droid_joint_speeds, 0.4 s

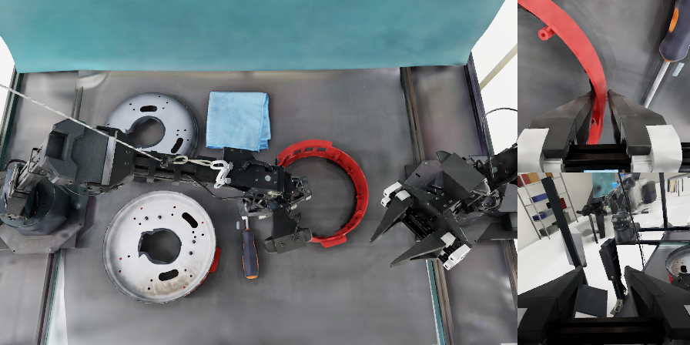R joints 31 -52 67 -7 -17 22, -158 -221 305, -54 84 4, 81 53 -26, 40. L joints -3 38 -22 4 72 71, -11 -61 42, 6 -4 -100, -27 96 -6, 10. Camera -263 -14 958, 34 -2 -94, -2 -100 1

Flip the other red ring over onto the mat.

[0.00, 0.00, 0.00, 0.00, 0.00, 0.00, 0.42, 0.00, 0.01, 0.00, 0.00, -0.01, 0.00, 1.00]
